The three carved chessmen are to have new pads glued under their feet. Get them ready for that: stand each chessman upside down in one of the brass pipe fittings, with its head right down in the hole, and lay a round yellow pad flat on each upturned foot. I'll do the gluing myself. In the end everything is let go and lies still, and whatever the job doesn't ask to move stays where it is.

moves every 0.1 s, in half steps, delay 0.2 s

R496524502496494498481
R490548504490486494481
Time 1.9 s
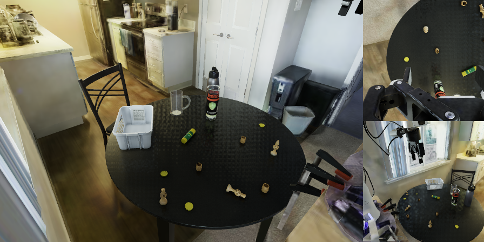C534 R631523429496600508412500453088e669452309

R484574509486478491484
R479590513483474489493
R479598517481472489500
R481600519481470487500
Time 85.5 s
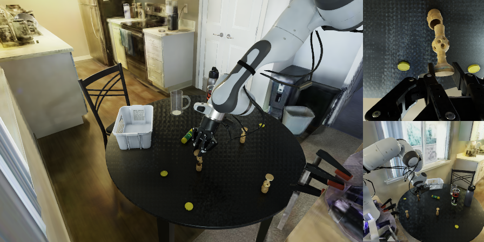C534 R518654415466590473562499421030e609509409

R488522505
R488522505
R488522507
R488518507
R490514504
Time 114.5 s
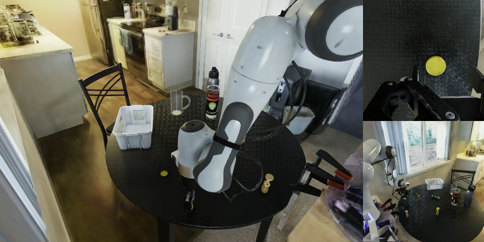C534 R511675369501600497480497402069e569514354

R491522512506504504500
R490522510506504504500
R492524510506504502500
R492520510506504502500
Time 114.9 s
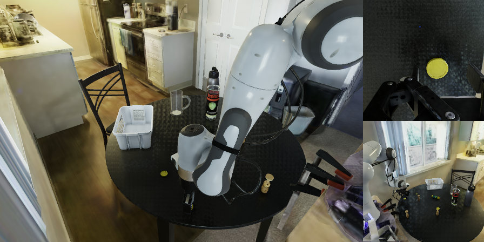C534 R510678369501600497480497402069e568518354

R494516510506504502500
R494512510506502502500
R494508510506502502500
R494506510506502502500
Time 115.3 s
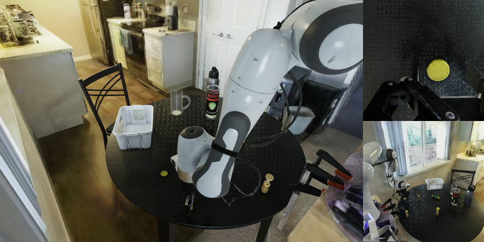C534 R510680369501600497479497402069e568520355

R494506510506502502500
R496506508506502502500
R498504506
R500504504
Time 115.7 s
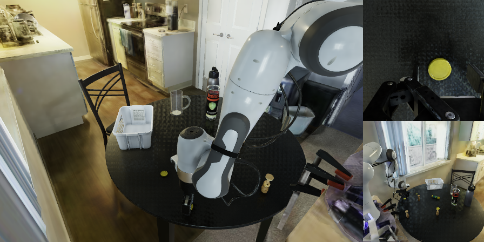C534 R510681370501600498479498402069e568520354

R500502502
hold
hold
hold
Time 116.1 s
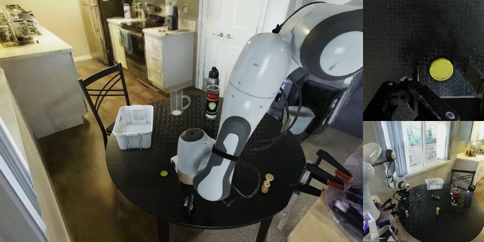C534 R509682370500600500478500402069e568521353

hold
R500498500500500500460
R500498500500500500460
R500498500500500500460
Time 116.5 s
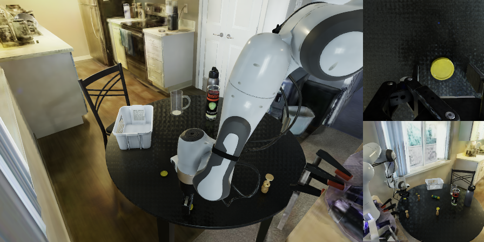C534 R509682370500600500478500402068e568521353

R500498500500500500460
R500498500500500500460
R502498500500500500462
R506500500500500500470
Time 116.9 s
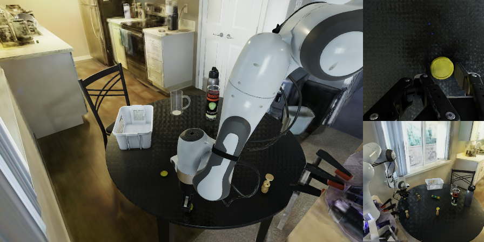C534 R509682370500600500478500402038e568521353

R506500500500500500470
R506472504500500500470
R506444508
R516418539
R525396571
